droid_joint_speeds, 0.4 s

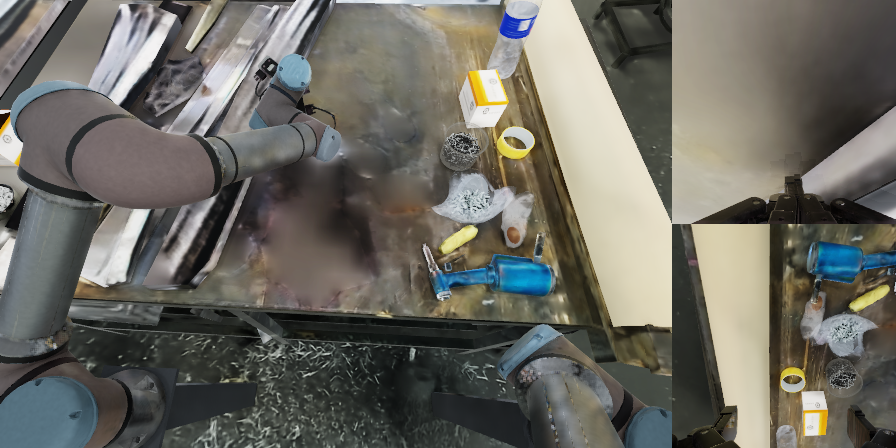R joints 46 -127 109 -94 -71 -41, 373 -496 436, 49 -2 -87, 0 100 -2, 88. L joints 57 -36 71 -150 -59 -47, 864 206 32, 59 25 -77, -38 93 1, 0. Camera 74 1 760, 44 4 -90, 4 -100 -2

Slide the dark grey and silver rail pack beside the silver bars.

[0.00, 0.00, 0.00, 0.00, 0.00, 0.00, 0.00, 0.01, -0.01, 0.02, -0.03, -0.02, 0.04, 1.00]
